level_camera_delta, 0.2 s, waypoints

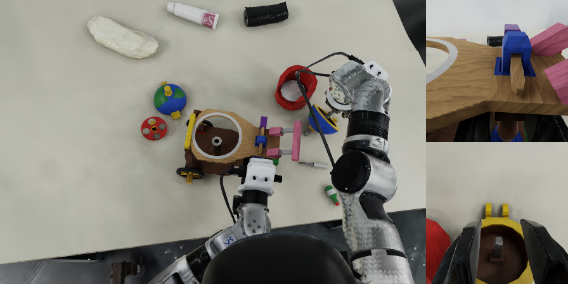R 285 620 334, 30 93 20, 56 0 -83, 34. L 94 578 235, 11 -1 99, 99 0 -11, 22. Camera 686, 0 93 37, 100 0 0

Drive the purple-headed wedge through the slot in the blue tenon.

R502491505503498496501 L502499499500501500478
